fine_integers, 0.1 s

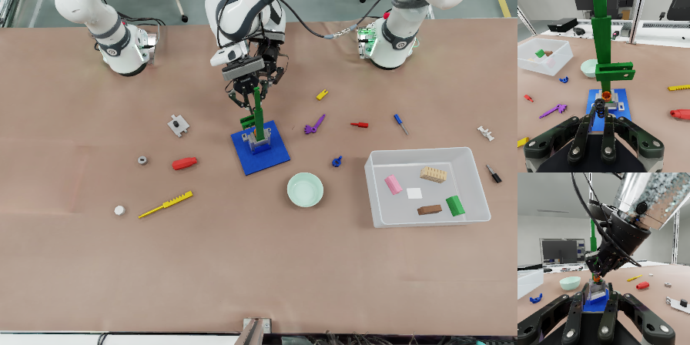R 237 19 137, 98 -18 2, -18 -98 0, 40. L 331 4 144, 64 29 -71, 36 -93 -5, 19. Camera 871 50 1022, -35 -4 -94, 0 100 -4
23734,1872,13741,21022,-1883,21543,3990,33114,410,14360,-27076,-4838,-10916,1890

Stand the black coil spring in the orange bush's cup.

23732,1883,13733,21028,-1883,21541,3985,34614,-396,15860,-27293,-5192,-11436,34
